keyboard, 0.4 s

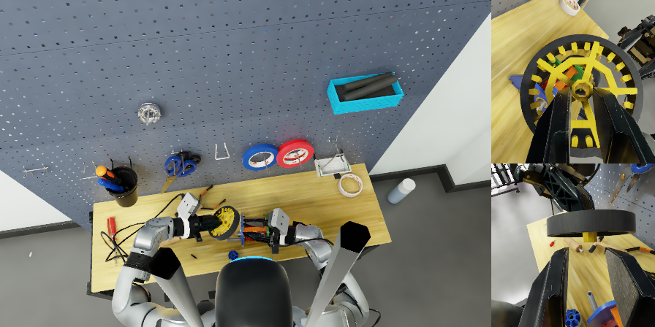R 14 930 252, -97 15 19, 22 19 96, 28. L -70 937 274, 88 40 26, 47 -57 -68, 16. Camera 1128, 1 90 43, 100 -1 0

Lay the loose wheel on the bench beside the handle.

R> d6 f22 w8 q5 l14 x1 L> a15 f49 w9 i6 j16 x16
